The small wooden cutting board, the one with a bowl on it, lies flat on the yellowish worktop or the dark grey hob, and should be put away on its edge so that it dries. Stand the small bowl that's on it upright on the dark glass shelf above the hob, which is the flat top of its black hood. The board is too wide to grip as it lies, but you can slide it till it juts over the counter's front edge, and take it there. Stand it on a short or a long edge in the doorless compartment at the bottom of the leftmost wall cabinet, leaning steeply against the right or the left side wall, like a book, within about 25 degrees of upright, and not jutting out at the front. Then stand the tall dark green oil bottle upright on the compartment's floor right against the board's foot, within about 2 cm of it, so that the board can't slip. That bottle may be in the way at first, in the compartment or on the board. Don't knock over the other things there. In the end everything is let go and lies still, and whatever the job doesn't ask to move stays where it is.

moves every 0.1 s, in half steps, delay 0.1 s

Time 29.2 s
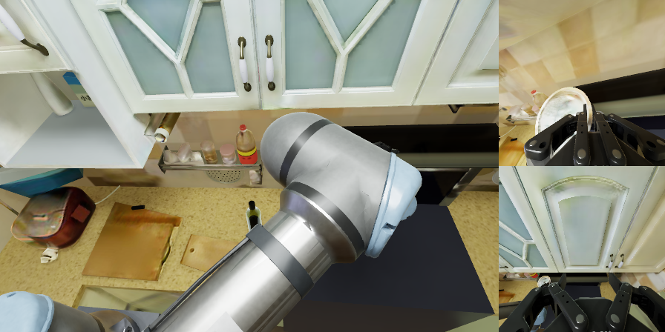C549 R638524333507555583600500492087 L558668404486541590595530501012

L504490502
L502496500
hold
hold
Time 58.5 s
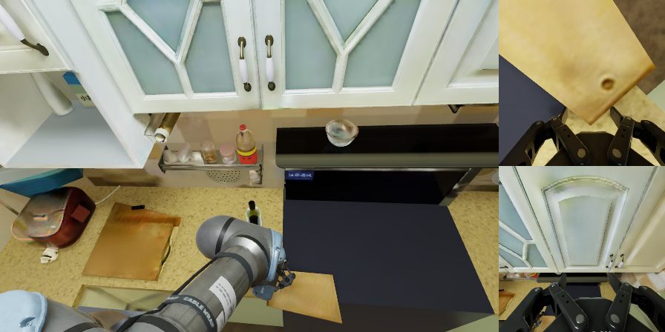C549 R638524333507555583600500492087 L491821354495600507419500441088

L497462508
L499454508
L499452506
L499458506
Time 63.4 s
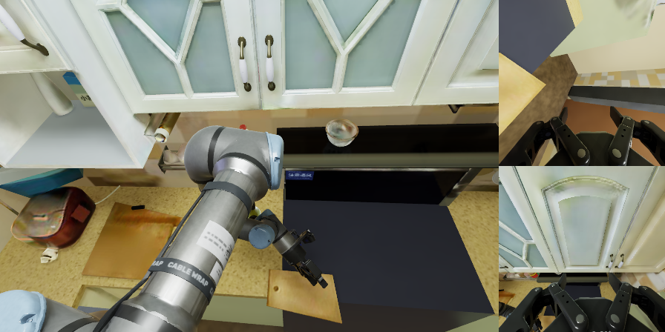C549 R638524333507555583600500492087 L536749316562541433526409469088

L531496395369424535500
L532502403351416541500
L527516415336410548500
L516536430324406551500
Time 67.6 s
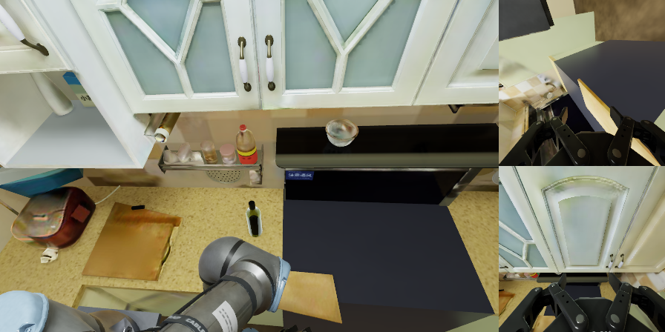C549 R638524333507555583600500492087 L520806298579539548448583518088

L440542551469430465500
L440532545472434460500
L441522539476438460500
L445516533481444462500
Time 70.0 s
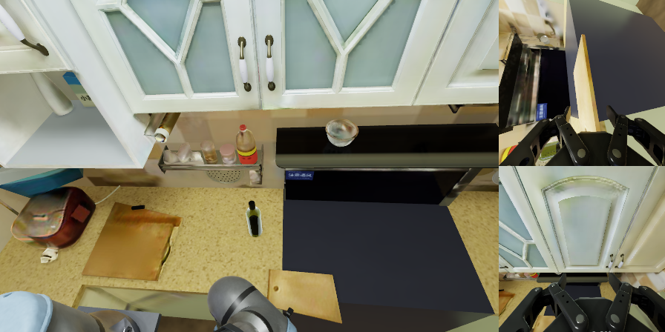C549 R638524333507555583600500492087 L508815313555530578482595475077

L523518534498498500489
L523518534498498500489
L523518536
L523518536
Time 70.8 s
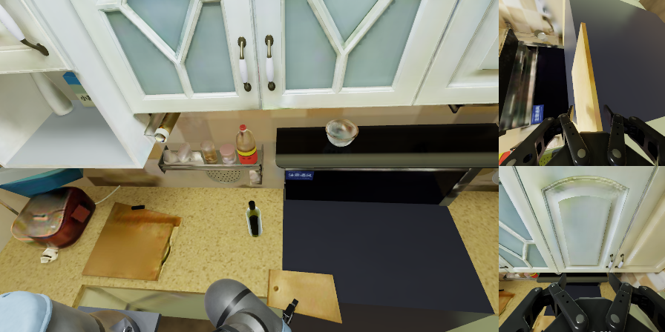C549 R638524333507555583600500492087 L514819322554531578483595475066

L507506509500500502460
L502504504500500502460
hold
L498502498500500500460
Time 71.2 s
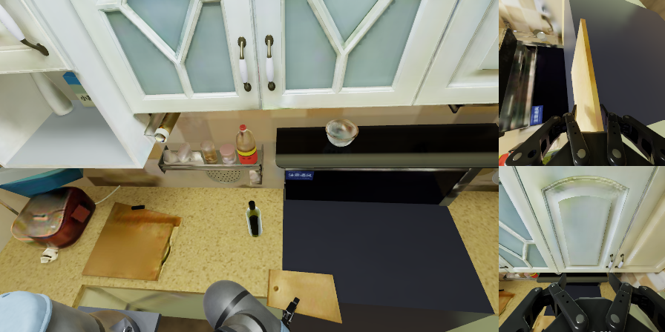C549 R638524333507555583600500492087 L515819324554531578482595475045

L498500498500500500463
L498500498500500500474
L500500498500500500474
L498500496500502500477
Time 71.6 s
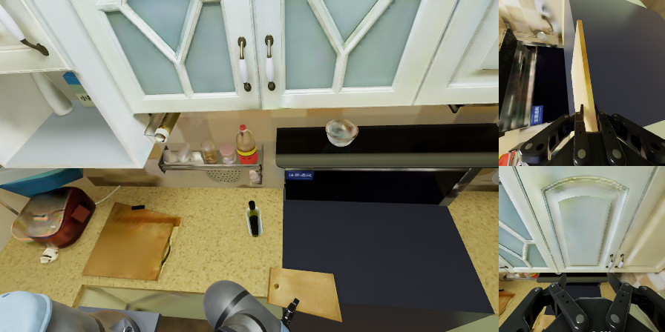C549 R638524333507555583600500492087 L515819324554531578482595475023

L500500496500500500477
L500500496500500500477
hold
L500488498
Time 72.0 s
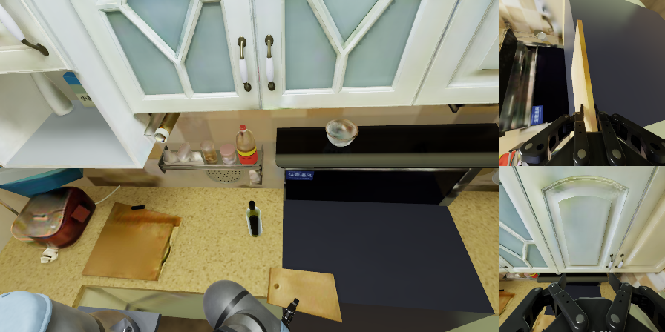C549 R638524333507555583600500492087 L515819324554531578482595475023

L500476498
L500466498
L500458498
L498460498
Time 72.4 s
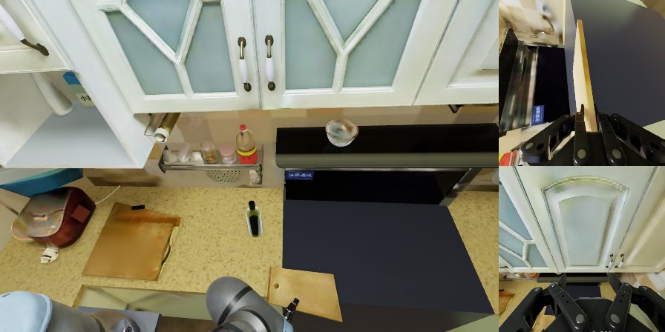C549 R638524333507555583600500492087 L515817324554530578482595475021

L498458498500502500480
L498458498500502500481
L498456498500502500483
L500454498500500502484
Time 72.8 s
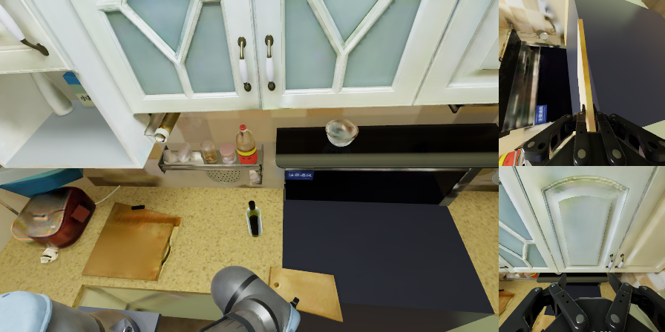C549 R638524333507555583600500492087 L515812324555530578483595475016

L500458500500500502485
L500456500504500498486
L500456500508500495487
L500454500511500493488
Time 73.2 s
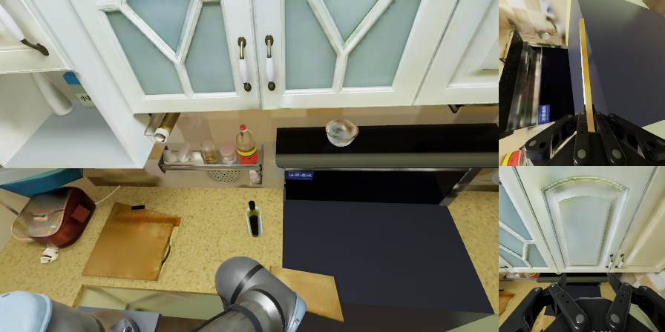C549 R638524333507555583600500492087 L515807324555530578482595475012

L502450502513500491489
L502448502515500489489
L502458502511500491490
L502470502509500493490
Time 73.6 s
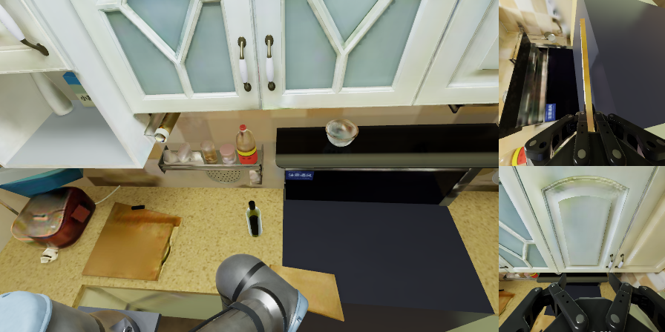C549 R638524333507555583600500492087 L515801324555525580486597480012

L502482502506500495490
L502490502
L502494502
hold
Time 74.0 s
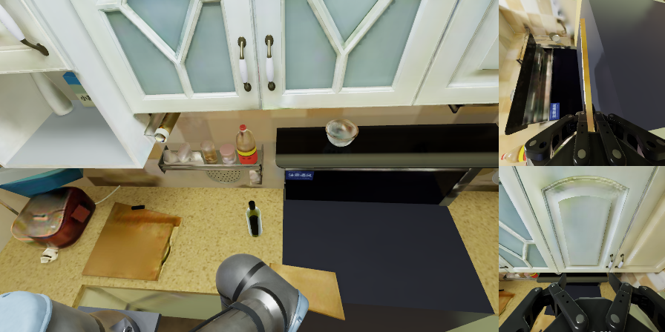C549 R638524333507555583600500492087 L515798324556521580488598483012

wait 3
L498496504
L494484519
L487468539498498496490
L475444564495498494490
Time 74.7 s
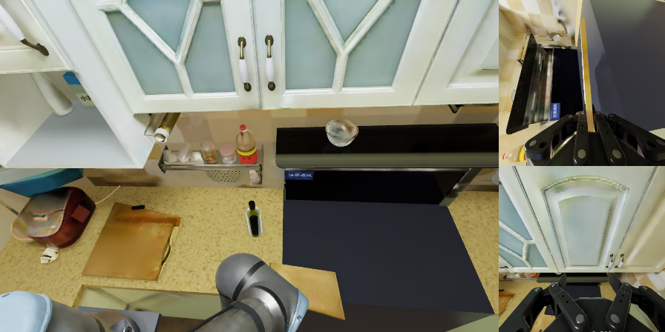C549 R638524333507555583600500492087 L515798324556521580488598483012

L463418585493496491490
L447392603493494489490
L429364612493494487490
L414340616493492485490
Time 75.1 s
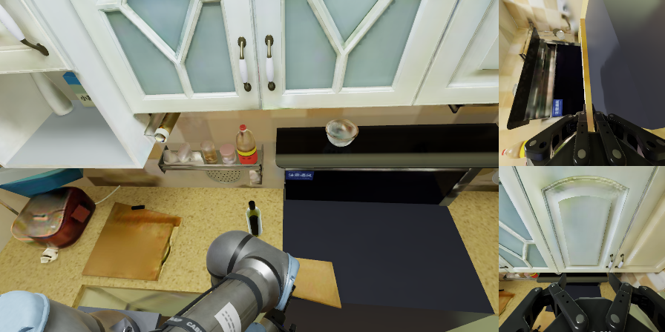C549 R638524333507555583600500492087 L511789334556521581492598481012

L399318613492492483490
L391302606494492480490
L385292592496492480490
L386290578498492482490
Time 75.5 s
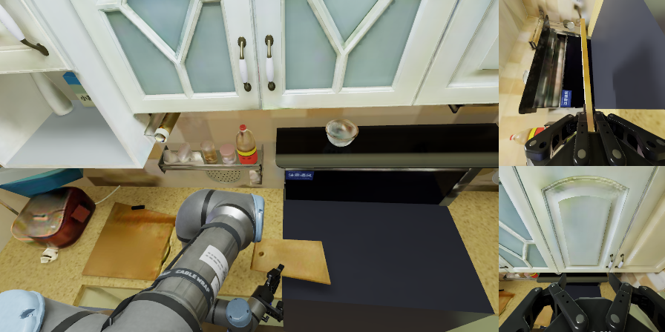C549 R638524333507555583600500492087 L500768347554519582499597478012

L391298562499494484490
L404316546501494486490
L419344533501496488490
L440382521501496490490
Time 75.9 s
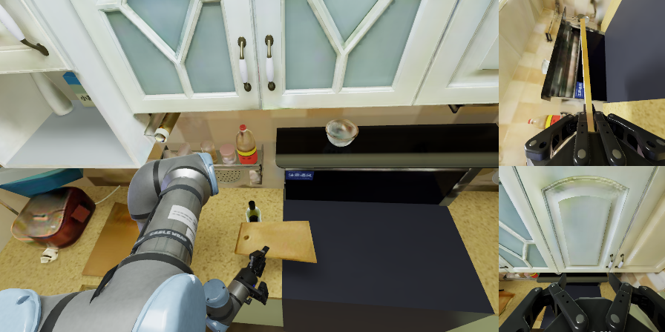C549 R638524333507555583600500492087 L487744356553516583506597477012

L461424511499498494490
L478456506
L488478503
L494490501
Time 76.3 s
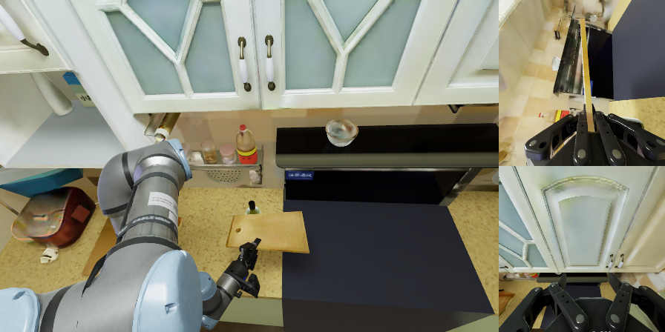C549 R638524333507555583600500492087 L481733358553514584510597478012

L498496500
hold
L496498504
L485494515500500498490
L469488533499500494490
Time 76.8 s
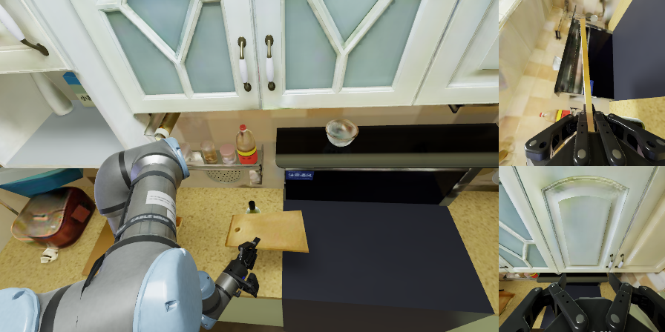C549 R638524333507555583600500492087 L481732358553514584510597478012

L444478551497500492490
L416466569497500488490
L385454582497500484490
L353438587498500480490
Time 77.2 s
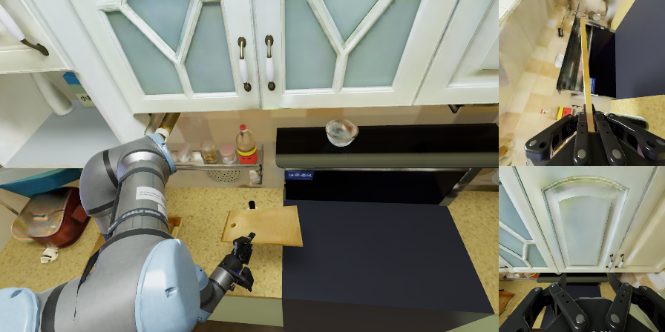C549 R638524333507555583600500492087 L475730363553513584513597477012

L322422582500500478490
L291404570504500476490
L265386550506500473490
L312408530506498479490
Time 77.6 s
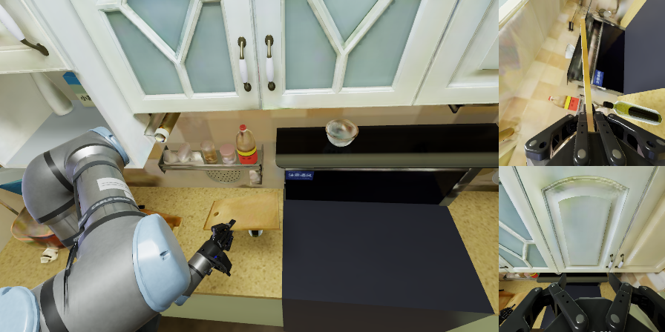C549 R638524333507555583600500492087 L455721374554508584521595477012

L298394505508498477490
L286382480512498477490
L265362452516498475490
L311386452512498479490
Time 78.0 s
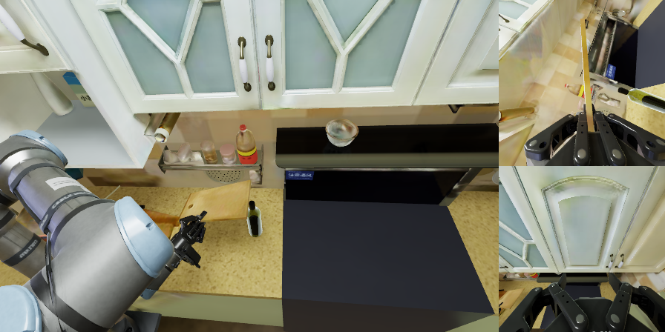C549 R638524333507555583600500492087 L430708376554500584530593480012

L305376428516498481490
L307370406519498482490
L303358382523498482490
L349386401517498486490
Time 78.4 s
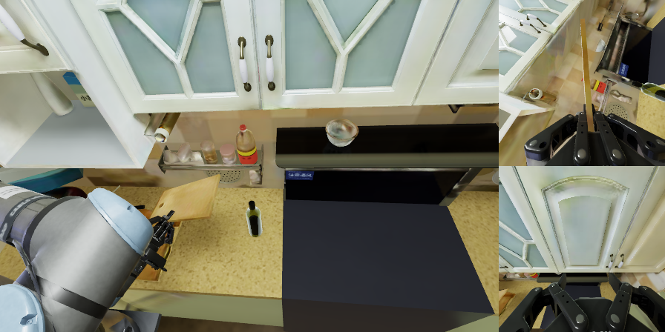C549 R638524333507555583600500492087 L406693368553490584538592487012

L358386388519498486490
L374392384519498488490
L385394381519498488490
L402406388517498490490
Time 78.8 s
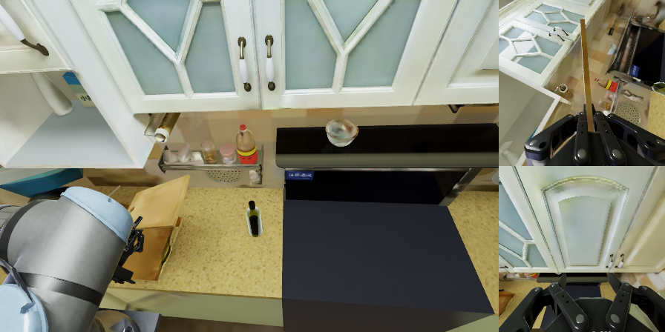C549 R638524333507555583600500492087 L387679355551481584543590494012

L428428412514498495490
L453452440510498497490
L473472464
L486484481
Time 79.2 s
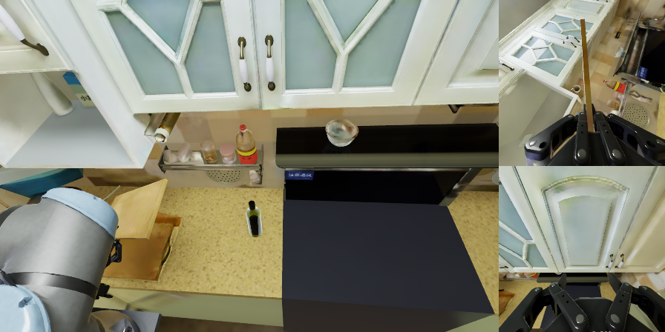C549 R638524333507555583600500492087 L378670344550474583545589500012

L493490491
L497494494
L498496498
hold
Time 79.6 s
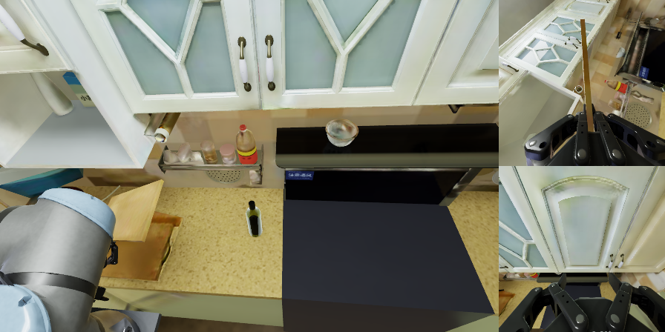C549 R638524333507555583600500492087 L376669342550473582545589501012

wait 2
L490494501
L460474503498500496490
L418444509495500494490
L375406517495500492490
L339366524493498491490
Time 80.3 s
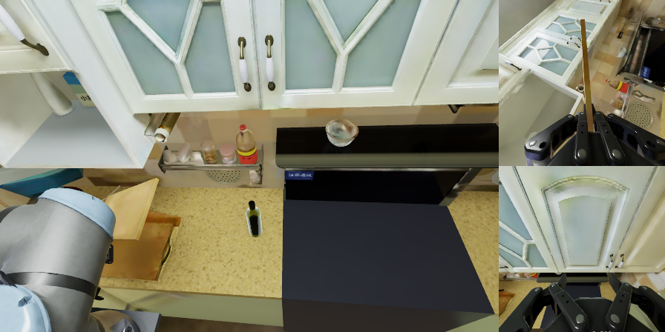C549 R638524333507555583600500492087 L372665343550473583546589501012

L320330530493498491490
L356358526493498493490
L360342530493498493490
L372338531493500493490
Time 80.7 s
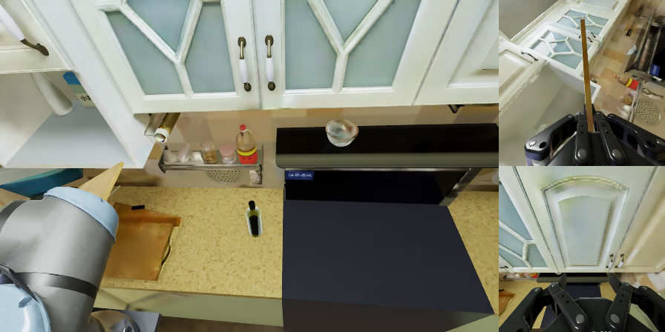C549 R638524333507555583600500492087 L353649346548473584550587499012

L384338532493500493490
L408362526495500494490
L439402519
L465440513
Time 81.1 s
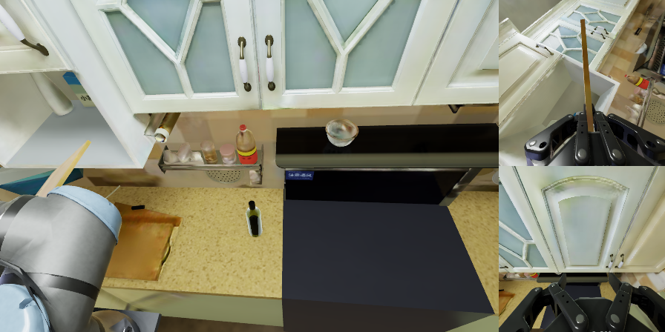C549 R638524333507555583600500492087 L339630349547474584552585497012

L483470508
L490486505
L496494502
hold
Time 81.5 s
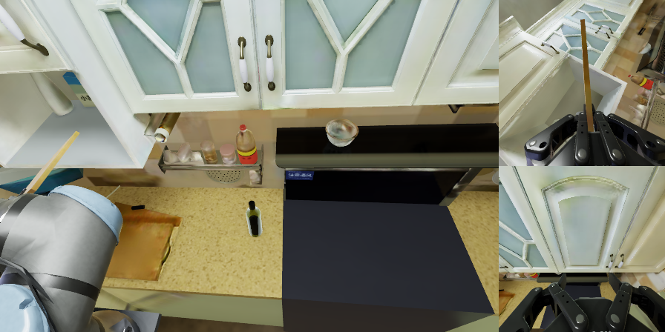C549 R638524333507555583600500492087 L336625350547474585553585497012

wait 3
L505500512500500498490
L510500523502500498490
L515500533504500496490
L517502539506498495490
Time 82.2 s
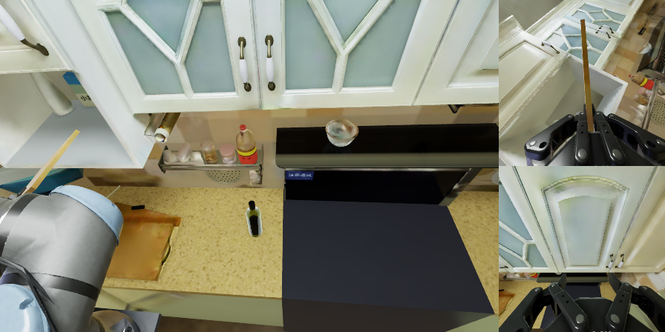C549 R638524333507555583600500492087 L336624351547474585553585497012

L517504533504498496490
L517504535504498496490
L517502537504500496490
L520502540506500495490
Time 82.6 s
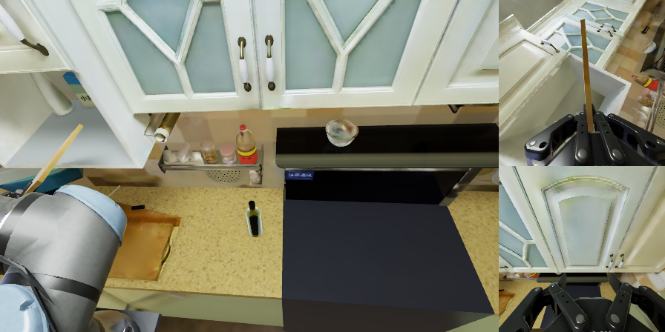C549 R638524333507555583600500492087 L338624355546472584554584499012

L522502542506500495490
L517502535506500495490
L519500534503500492490
L521498534501500490490
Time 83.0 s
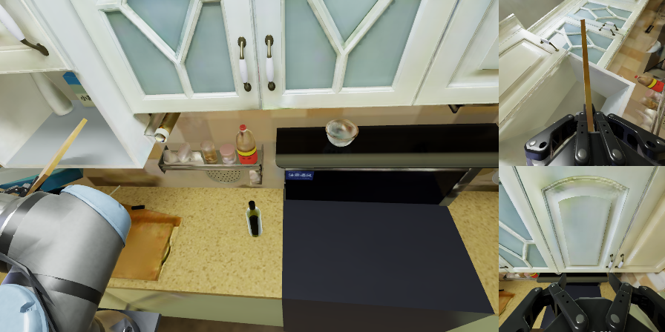C549 R638524333507555583600500492087 L340624360545469584556583501012

L525496536499500486490
L527494538499500484490
L528494540498502482490
L525494536499502484490
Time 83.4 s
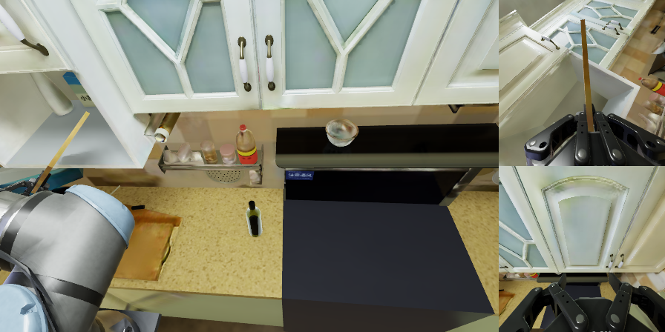C549 R638524333507555583600500492087 L343624365544467584560580501012

L525494536499502484490
L525494536498502482490
L527492538498502482490
L527492538498502482490
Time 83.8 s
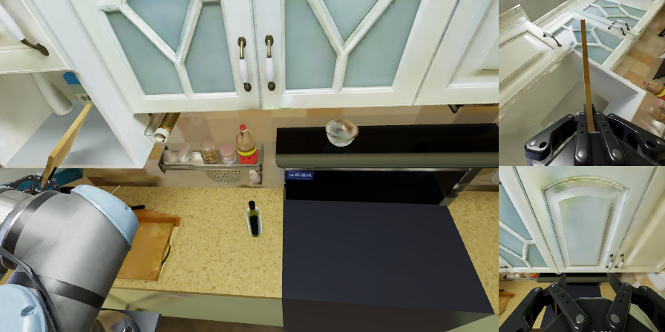C549 R638524333507555583600500492087 L346622369542464583565576500012

L528492540498502482490
L527494536499500484490
L527494536498500482490
L529494536496500482490
